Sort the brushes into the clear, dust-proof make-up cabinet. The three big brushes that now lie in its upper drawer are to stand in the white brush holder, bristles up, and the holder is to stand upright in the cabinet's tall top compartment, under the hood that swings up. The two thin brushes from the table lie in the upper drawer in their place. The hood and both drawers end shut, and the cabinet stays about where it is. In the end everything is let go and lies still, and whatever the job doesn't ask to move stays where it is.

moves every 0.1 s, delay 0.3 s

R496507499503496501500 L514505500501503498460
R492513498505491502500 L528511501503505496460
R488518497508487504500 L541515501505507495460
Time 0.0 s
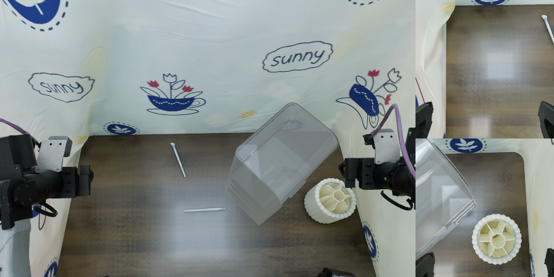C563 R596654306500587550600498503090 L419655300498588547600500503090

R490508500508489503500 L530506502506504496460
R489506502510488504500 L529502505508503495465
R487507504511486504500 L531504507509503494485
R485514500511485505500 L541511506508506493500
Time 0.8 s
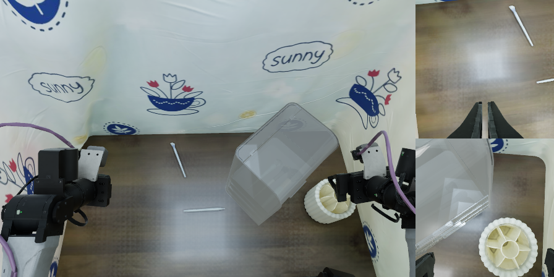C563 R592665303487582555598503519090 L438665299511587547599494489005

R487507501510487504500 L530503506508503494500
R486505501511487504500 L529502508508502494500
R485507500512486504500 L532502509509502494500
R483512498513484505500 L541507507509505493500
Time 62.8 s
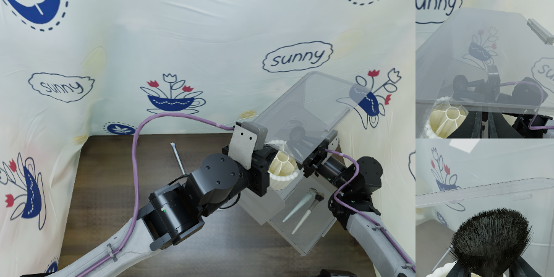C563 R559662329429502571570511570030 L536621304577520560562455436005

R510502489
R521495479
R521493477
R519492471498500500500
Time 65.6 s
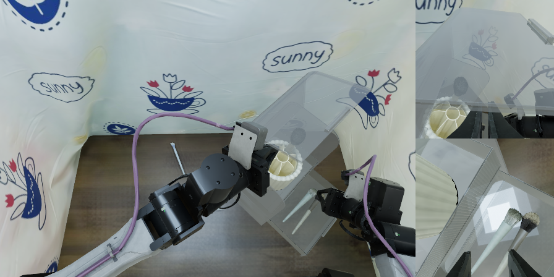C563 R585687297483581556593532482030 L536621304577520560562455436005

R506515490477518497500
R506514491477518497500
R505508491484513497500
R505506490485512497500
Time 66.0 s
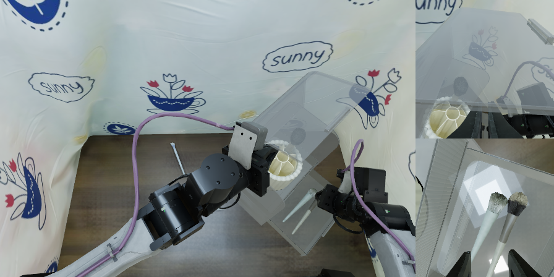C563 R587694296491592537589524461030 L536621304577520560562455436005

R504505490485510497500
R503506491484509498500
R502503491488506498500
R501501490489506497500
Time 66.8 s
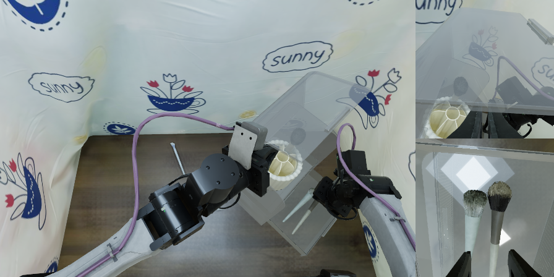C563 R588701297497599514577511438030 L536621304577520560562455436005

R502497489491502497500
R501495489493501497500
R501494489494500497500
R501495490495499497500
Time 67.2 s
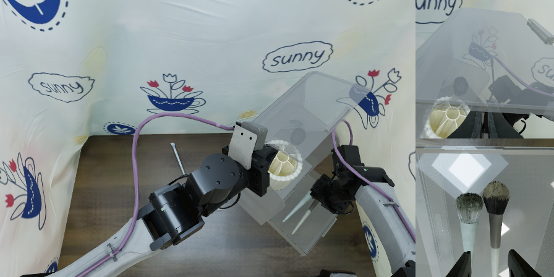C563 R588704297497600505573506432030 L536621304577520560562455436005

R501495489495499498500
R501496490495499498500
R501497492496499499500
R500498494
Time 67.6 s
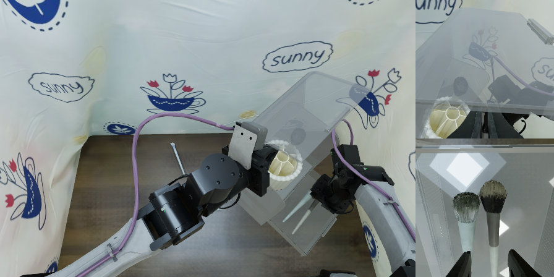C563 R589704297498600504572504431030 L536621304577520560562455436005

R500500496
hold
hold
hold
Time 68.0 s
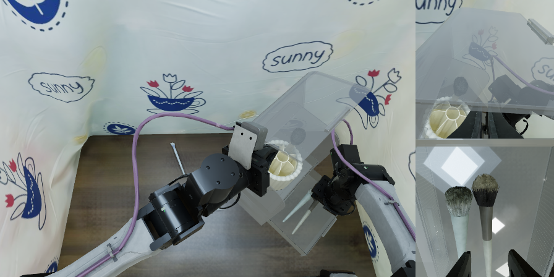C563 R589703294500600500573500431030 L536621304577520560562455436005

hold
R500503502
R500506503
R500509504
R500511504
R500513504
R500512502
R500513501
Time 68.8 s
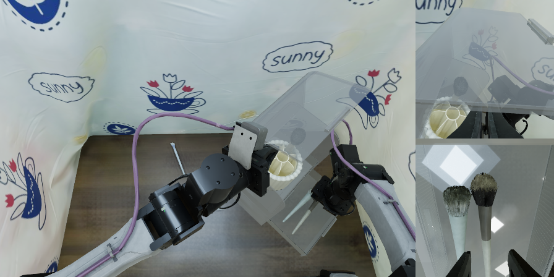C563 R589703295500600500573500431030 L536621304577520560562455436005

R500513501
R500514500
R500515500
R499515500
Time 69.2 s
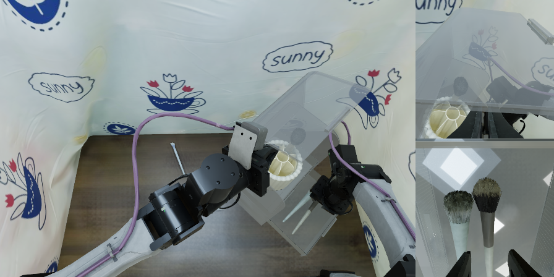C563 R589705295500600500573500431030 L536621304577520560562455436005

R500515500
R500515500
R500515500
R500515500
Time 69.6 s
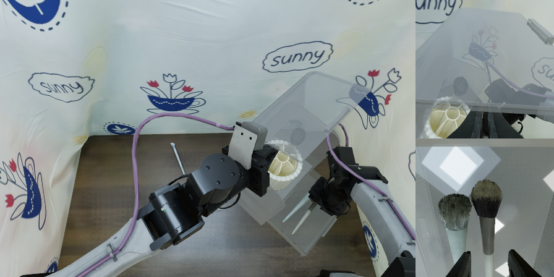C563 R589708295500600500573500431030 L536621304577520560562455436005

R500515500
R500514500
R500514499
R500514498
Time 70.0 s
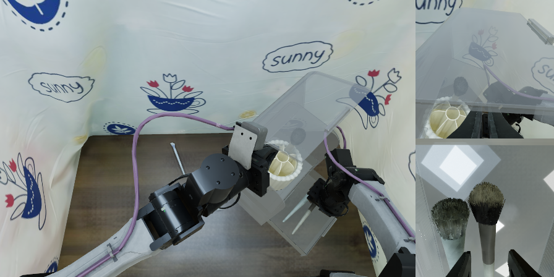C563 R589711295500600500573500431030 L536621304577520560562455436005

R499514498
R500511498
R500508499
R500506500
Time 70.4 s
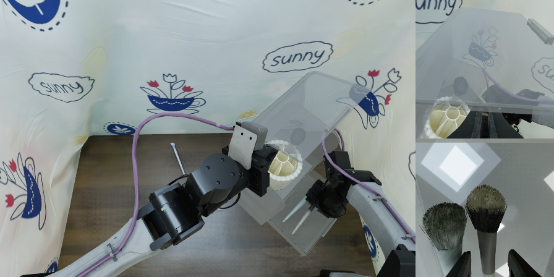C563 R589714295500600500573500431030 L536621304577520560562455436005

R500506499
R500506499
R500505498
R500503499
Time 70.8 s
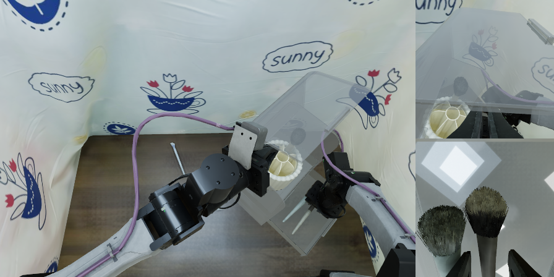C563 R589715295500600500573500431030 L536621304577520560562455436005

hold
hold
hold
R500500500500500500470
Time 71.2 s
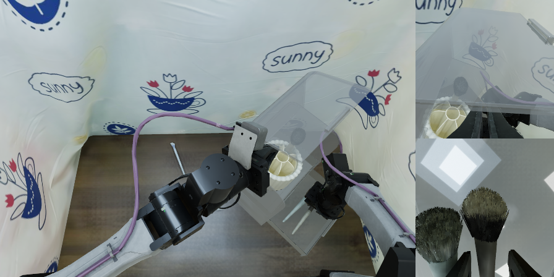C563 R589716294500600500573500432030 L536621304577520560562455436005

R500500500500500500470
R500500499500500500488
R500500499500500500487
R500500499500500500487
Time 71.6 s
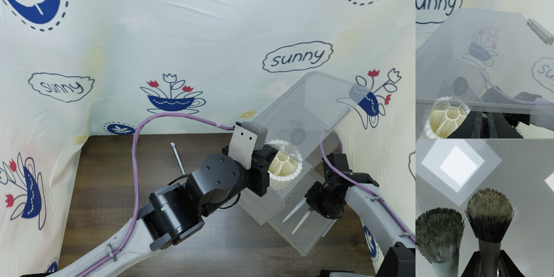C563 R589716295500600500573501432013 L536621304577520560562455436005

R500478499
R499457499501499500490
R497442499508495500490
R494436499515490500490
R492445492518487500490
R490454491518484500490
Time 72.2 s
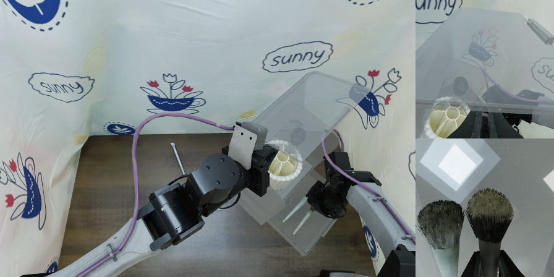C563 R589712295500600501573501432013 L536621304577520560562455436005

R489458494519483500490
R488460496520482500490
R487461496520482501490
R487461497520482501490
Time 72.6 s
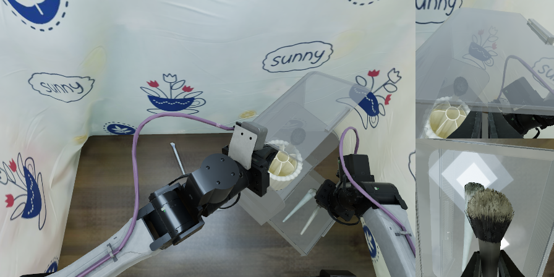C563 R588695294500598521581513442013 L536621304577520560562455436005

R487461498521482501490
R487459498522482501490
R487457499523482501490
R488455500525482501490
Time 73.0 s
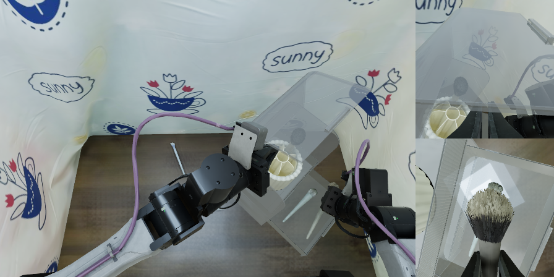C563 R585684292495592540589523460013 L536621304577520560562455436005

R488453502525482501490
R487449503527481501490
R485446505528480500490
R484443505530480500490
